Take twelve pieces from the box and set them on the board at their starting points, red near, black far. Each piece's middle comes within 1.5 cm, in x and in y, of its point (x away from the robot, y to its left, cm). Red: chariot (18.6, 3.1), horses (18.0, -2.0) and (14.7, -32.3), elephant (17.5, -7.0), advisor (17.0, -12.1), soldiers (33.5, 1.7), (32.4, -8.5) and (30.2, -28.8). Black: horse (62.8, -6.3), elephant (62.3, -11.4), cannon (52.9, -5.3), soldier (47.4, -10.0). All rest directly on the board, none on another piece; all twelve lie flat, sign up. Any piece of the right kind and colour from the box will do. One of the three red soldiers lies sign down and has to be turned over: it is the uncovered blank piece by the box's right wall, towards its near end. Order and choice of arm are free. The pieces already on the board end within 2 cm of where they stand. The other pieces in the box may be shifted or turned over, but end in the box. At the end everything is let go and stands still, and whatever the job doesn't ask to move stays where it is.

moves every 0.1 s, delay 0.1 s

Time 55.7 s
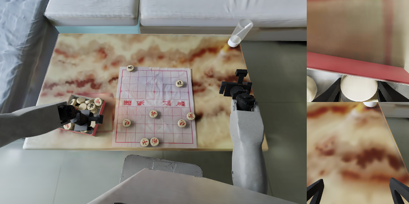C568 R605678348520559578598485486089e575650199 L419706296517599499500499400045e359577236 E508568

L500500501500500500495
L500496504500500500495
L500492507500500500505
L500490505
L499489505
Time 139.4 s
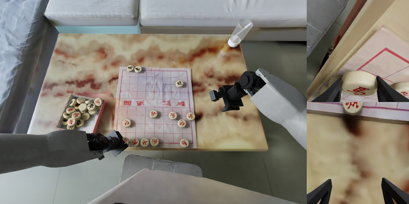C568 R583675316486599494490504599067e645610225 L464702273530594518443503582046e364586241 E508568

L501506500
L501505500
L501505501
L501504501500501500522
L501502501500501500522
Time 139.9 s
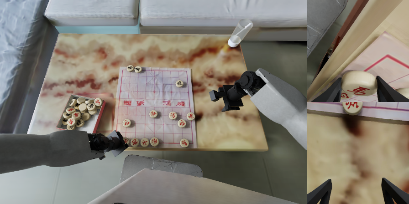C568 R583675316486599494490504599067e645610225 L464705273530594518443503582049e365587242 E508568

L501500500500500499516
hold
hold
hold
hold
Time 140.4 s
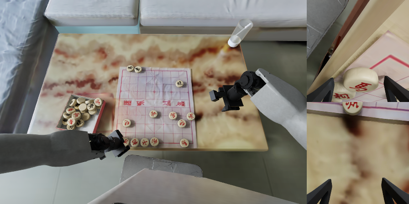C568 R583675316486599494490504599067e645610225 L465705273531594517443503582067e365587242 E508568

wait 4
L500497503
L500493506
L498490505
L497489502
L496480502500498502500
L493472501500496503500
L483472507499491504500
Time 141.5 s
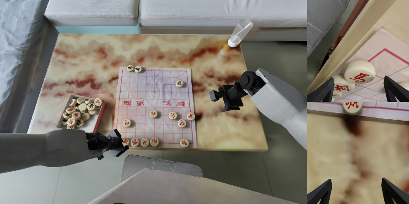C568 R583675316486599494490504599067e645610225 L464700273529594517441504581067e363584241 E508568

L472478513498487506500
L472485514499489507500
L472488515499489507500
L471489515498488506500
L473491516498489505500
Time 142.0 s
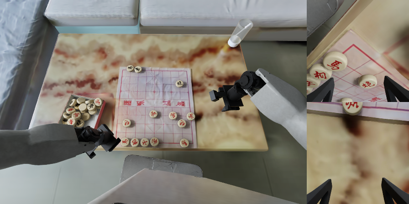C568 R583675316486599494490504599067e645610225 L452691278516597518426500567067e359575239 E508568

L470492518499489507500
L468493518498487507500
L471494517498489506500
L470494518499489506495
L467494519499487507495
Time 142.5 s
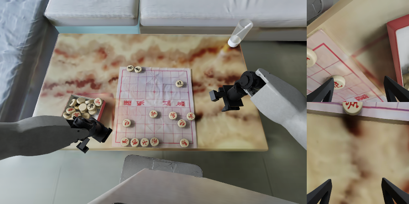C568 R583675316486599494490504599067e645610225 L438688286504599517414495550066e358570238 E508568

L471495517498489506490
L470495519498489507491
L469494519498487507494
L472494518499489506500
L471494519499489506500
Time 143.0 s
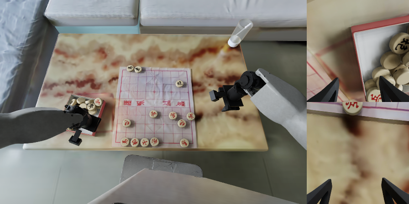C568 R583675316486599494490504599067e645610225 L424686294489599512406486531054e357568238 E508568

L468495518498487507500
L471495518498489506500
L473496518499490506500
L475497515499490505500
L477498514499491505500
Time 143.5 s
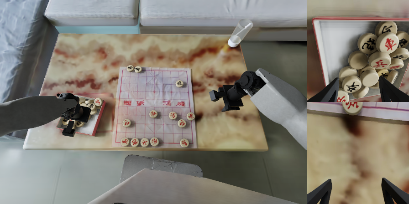C568 R583675316486599494490504599067e645610225 L410684301477597506404477512054e357567240 E508568

L487498510499495503500
L491502507499495502500
L493505505499495502500
L492506505499495503500
L494504505500496502500
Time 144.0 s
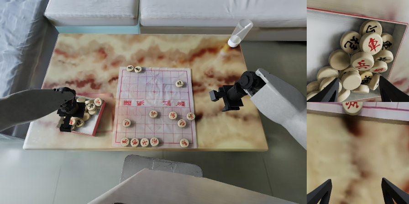C568 R583675316486599494490504599067e645610225 L402685304471596501404471502054e358568241 E508568

L498505504
L498506503
L499507501
L500505501
L500504501
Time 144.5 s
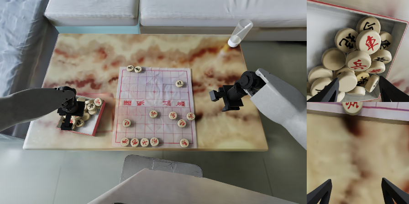C568 R583675316486599494490504599067e645610225 L401687306470595501405470499054e359570242 E508568

L499505500
L499504500
hold
hold
hold
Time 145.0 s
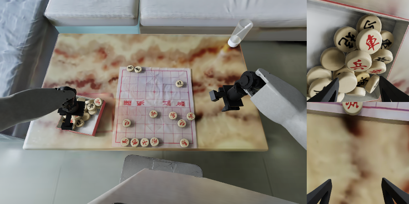C568 R583675316486599494490504599067e645610225 L400688307470595501405470499054e359571242 E508568

L499507498
L497513497
L496516496
L496516497500501500500
L497514499
L497513500
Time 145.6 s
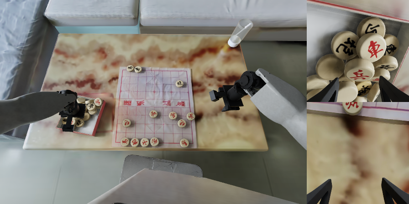C568 R583675316486599494490504599067e645610225 L399694306470596502404470500054e360573243 E508568

L497511499
L498509500
L498507500
L498506501
L499504501
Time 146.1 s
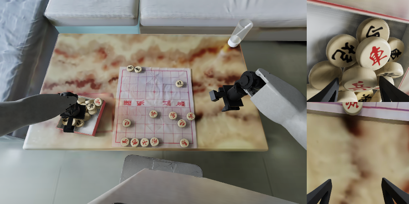C568 R583675316486599494490504599067e645610225 L397699306470596502404470500054e360575243 E508568

L500502501
hold
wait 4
L500500500500500500495
L500500500500500500495
L500500500500500500490
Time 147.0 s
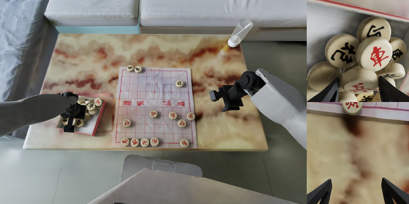C568 R583675316486599494490504599067e645610225 L397699306470596502404470500051e361576243 E508568

L500500500500500500490
L500500500500500500490
L500500500500500500490
L500500500500500500495
L500500500500500500495
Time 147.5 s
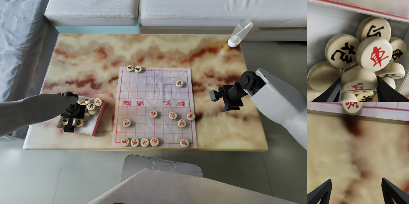C568 R583675316486599494490504599067e645610225 L397699306470596502404470500046e361576243 E508568

L501496503500500500495
L501492506500500500505
L501490505
L501489504
L502483504
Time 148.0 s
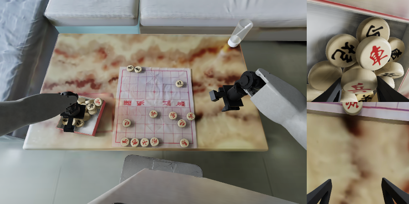C568 R583675316486599494490504599067e645610225 L398698306470596501404470500046e361575243 E508568

L502479504
L501476503
L500476503
L499484501
L498493501
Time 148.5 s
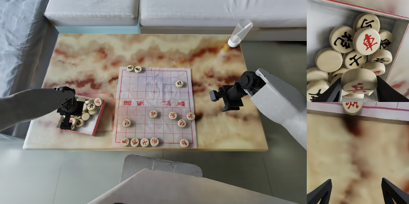C568 R583675316486599494490504599067e645610225 L398689308470596501404470500046e359571242 E508568

hold
hold
hold
L516497500502498499500
L531495500504496498500
L531497501503497497500
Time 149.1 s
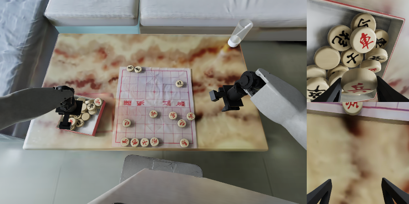C568 R583675316486599494490504599067e645610225 L400687307469595502405470497046e359570242 E508568

L532499501503498497500
L532499502505496498500
L538498502506495497500
L543500501505495496500
L543502500505496496500
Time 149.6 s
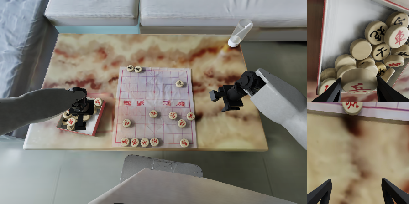C568 R583675316486599494490504599067e645610225 L416686308473596507404474488046e361575245 E508568

L542502501505496497500
L541502501505495497500
L542503501505495496500
L542504499505496496500
L526503499503497498500
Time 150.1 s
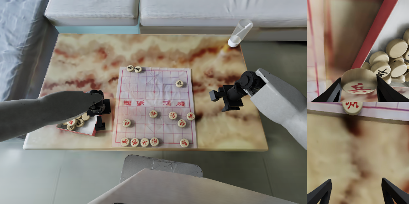C568 R583675316486599494490504599067e645610225 L435687309477596514404481478046e366584250 E508568

L527503499503497498500
L531503501504496498500
L538504501505495497500
L545505499505496495500
L543505499504496496500
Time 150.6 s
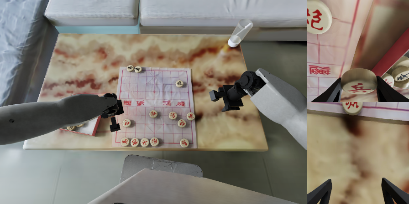C568 R583675316486599494490504599067e645610225 L450689310480596520405486471046e373594254 E508568

L541505499504495497500
L541506500505495497500
L541508500505495497500
L533508499504496497500
L530512499504496497500
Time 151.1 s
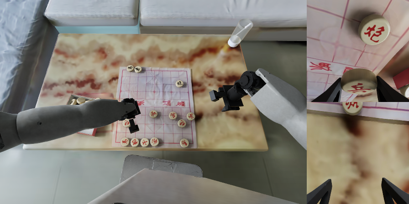C568 R583675316486599494490504599067e645610225 L470691310483595526408494462046e382605258 E508568

L525515499503496498500
L516514498502497499500e514512505
L510514498e508507503
L502515500501499499500
L498512504
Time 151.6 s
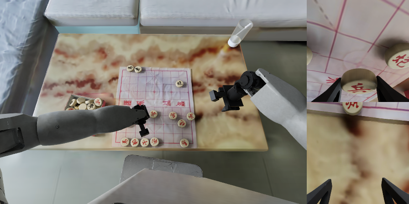C568 R583675316486599494490504599067e645610225 L478698308485595528409497459046e389612259 E508568

L498510502
L500509501
L500508501
L501508500
L500509499
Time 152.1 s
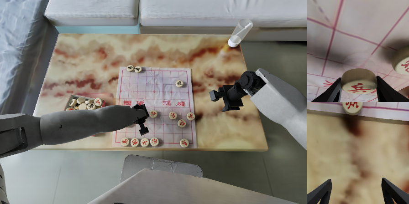C568 R583675316486599494490504599067e645610225 L478702310485594530409498458046e390613259 E508568

L500507499
L500506498
L500505500
L500504500
L500503499
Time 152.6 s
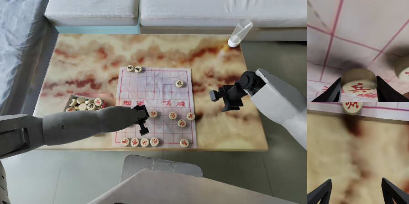C568 R583675316486599494490504599067e645610225 L478704310485594530409498458046e391614259 E508568

L500502499501499500514
L500502500501499500514
L500501499500500500510
hold
hold
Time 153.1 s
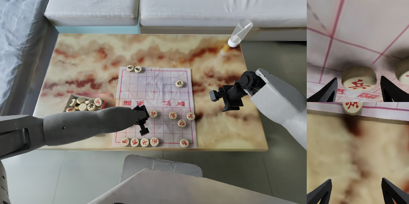C568 R583675316486599494490504599067e645610225 L478705310484594530410499457058e391614259 E508568

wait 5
L500496503
L499492506
L499489505
L500488502
L500480500500499500500
L500473498500498499500
L487474497499495498500
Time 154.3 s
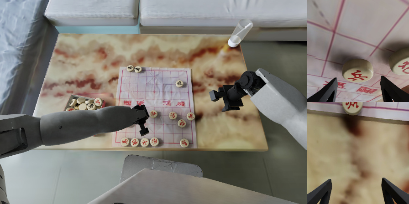C568 R583675316486599494490504599067e645610225 L478700309484595529410498457058e389612258 E508568

L472479497498492498500
L464484496498492499500
L461489497498492499500
L462493494497492498500
L460495493497491498500
